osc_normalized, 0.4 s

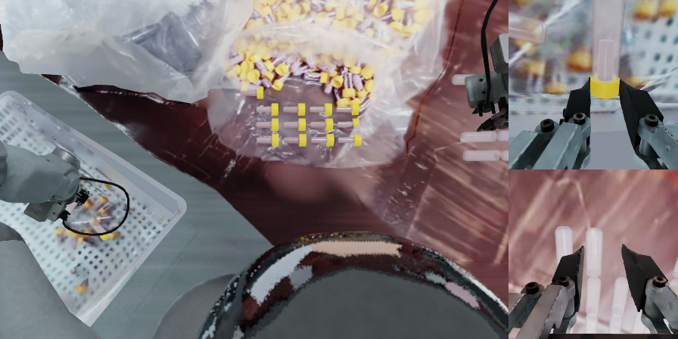R 415 -358 530, 1 0 -100, 100 5 1, 31. L 382 514 98, 11 20 -97, 49 84 23, 22. Camera 109 39 1233, 29 0 -96, 0 -100 0

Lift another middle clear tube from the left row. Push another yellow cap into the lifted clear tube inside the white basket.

[-0.011, -0.073, -0.103, 0.004, 0.006, -0.032, 0.32, 0.012, 0.035, -0.157, 0.000, 0.000, 0.000, 1.00]
